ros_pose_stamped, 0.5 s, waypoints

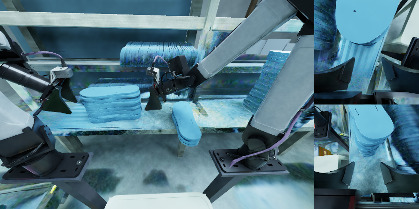R 246 18 89, 11 90 -43, 99 -14 -2, 87. L 214 353 99, 24 -67 -70, -94 -34 0, 87. Camera -157 -4 351, 83 -4 -56, -3 -100 2
right_pose: {position: {x: 0.2461, y: 0.0176, z: 0.0894}, orientation: {x: -0.640, y: -0.551, z: -0.397, w: 0.358}}
right_gripper: {position: 0.0867}
left_pose: {position: {x: 0.2137, y: 0.3528, z: 0.0993}, orientation: {x: 0.756, y: -0.529, z: 0.315, w: 0.222}}
left_gripper: {position: 0.0870}

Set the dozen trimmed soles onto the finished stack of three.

right_pose: {position: {x: 0.2479, y: 0.0183, z: 0.0910}, orientation: {x: -0.640, y: -0.549, z: -0.401, w: 0.358}}
right_gripper: {position: 0.0870}
left_pose: {position: {x: 0.2133, y: 0.3506, z: 0.0981}, orientation: {x: 0.757, y: -0.525, z: 0.316, w: 0.226}}
